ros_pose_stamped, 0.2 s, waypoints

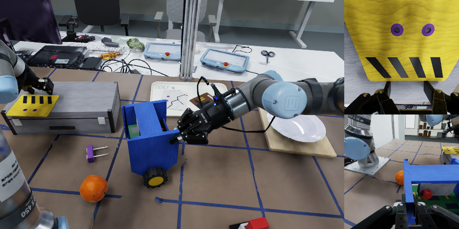R 406 35 179, -31 83 -46, 94 35 -1, 13. L 646 558 122, 50 4 -87, -9 100 0, 65. Camera -30 24 642, 76 3 -65, 7 -100 4
right_pose: {position: {x: 0.4058, y: 0.0352, z: 0.1793}, orientation: {x: -0.489, y: -0.701, z: -0.294, w: 0.428}}
right_gripper: {position: 0.0134}
left_pose: {position: {x: 0.6460, y: 0.5580, z: 0.1225}, orientation: {x: -0.042, y: 0.965, z: 0.011, w: 0.259}}
left_gripper: {position: 0.0646}

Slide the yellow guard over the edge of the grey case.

right_pose: {position: {x: 0.4058, y: 0.0353, z: 0.1793}, orientation: {x: -0.489, y: -0.701, z: -0.294, w: 0.428}}
right_gripper: {position: 0.0003}
left_pose: {position: {x: 0.6329, y: 0.5576, z: 0.1235}, orientation: {x: -0.042, y: 0.965, z: 0.012, w: 0.260}}
left_gripper: {position: 0.0645}
